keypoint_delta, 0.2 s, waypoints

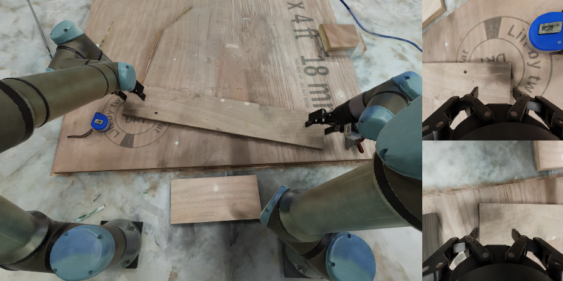R 401 720 330, -30 95 6, -93 -31 17, 88. L -296 721 459, 31 95 -6, -93 31 17, 87. Camera 750, 1 93 36, 100 -1 0

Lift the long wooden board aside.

R495507501503501498495498500 L506506500495502500504499498
